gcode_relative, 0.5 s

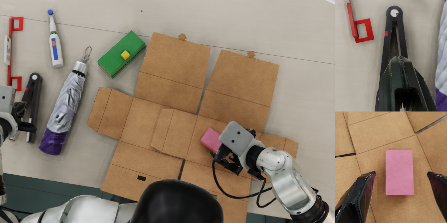R 229 -51 63, 19 61 -77, 95 -30 0, 61. L 165 410 54, 65 10 -76, 17 -98 1, 0. Camera 77 26 922, 21 7 -98, 33 -95 0

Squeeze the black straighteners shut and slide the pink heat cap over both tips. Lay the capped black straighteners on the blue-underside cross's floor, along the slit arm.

T1 G91 G1 X0.0 Y0.0 Z0.0 A0.0 B0.0 C0.0 S60.7
T2 G91 G1 X-0.9 Y0.4 Z0.0
